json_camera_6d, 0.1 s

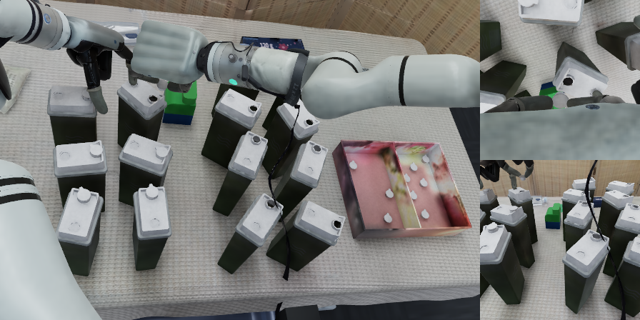R -127 -127 766, -23 41 88, -95 -31 -11, 15, tips -11 100 114, -29 113 142, -31 81 89, -41 86 70, -56 84 59. L -205 -110 762, 32 83 47, 25 -55 80, 94, tips -11 71 140, -2 152 148, 13 80 96, 28 85 79, 41 88 64. Camera 853, 25 -49 -83
{"right": {"position": [-0.127, -0.127, 0.766], "rotation": [-0.227, 0.858, -0.461, -0.945, -0.307, -0.107], "gripper": 0.015, "thumb": [-0.011, 0.100, 0.114], "index": [-0.029, 0.113, 0.142], "middle": [-0.031, 0.081, 0.089], "ring": [-0.041, 0.086, 0.070], "little": [-0.056, 0.084, 0.059]}, "left": {"position": [-0.205, -0.110, 0.762], "rotation": [-0.916, 0.137, 0.377, 0.248, -0.547, 0.800], "gripper": 0.094, "thumb": [-0.011, 0.071, 0.140], "index": [-0.002, 0.152, 0.148], "middle": [0.013, 0.080, 0.096], "ring": [0.028, 0.085, 0.079], "little": [0.041, 0.088, 0.064]}}

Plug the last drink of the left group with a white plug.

{"right": {"position": [-0.144, -0.116, 0.780], "rotation": [-0.205, 0.863, -0.461, -0.951, -0.288, -0.115], "gripper": 0.000, "thumb": [-0.012, 0.099, 0.115], "index": [-0.029, 0.113, 0.142], "middle": [-0.031, 0.081, 0.089], "ring": [-0.041, 0.086, 0.070], "little": [-0.056, 0.084, 0.059]}, "left": {"position": [-0.208, -0.107, 0.763], "rotation": [-0.920, 0.134, 0.369, 0.244, -0.540, 0.805], "gripper": 0.094, "thumb": [-0.011, 0.071, 0.140], "index": [-0.002, 0.152, 0.148], "middle": [0.013, 0.080, 0.096], "ring": [0.028, 0.085, 0.079], "little": [0.041, 0.088, 0.063]}}
